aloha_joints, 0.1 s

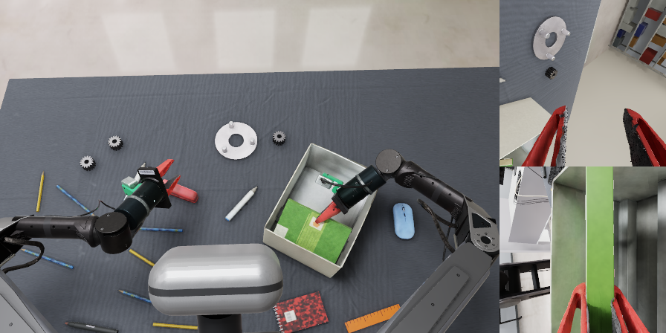R joints 23 126 -90 48 -74 -25, 362 -244 152, -39 75 -54, 51 -31 -80, 15. L joints -32 131 -36 -109 -70 -14, 467 126 273, 79 -40 -46, 56 18 81, 38. Camera 27 -46 1208, 43 -2 -90, -5 -100 0
[-0.567, 2.285, -0.636, -1.894, -1.229, -0.239, 0.43, 0.404, 2.193, -1.566, 0.843, -1.287, -0.433, 0.17]

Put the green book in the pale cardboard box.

[-0.567, 2.285, -0.636, -1.894, -1.229, -0.239, 0.44, 0.375, 2.205, -1.586, 0.827, -1.267, -0.456, 0.00]
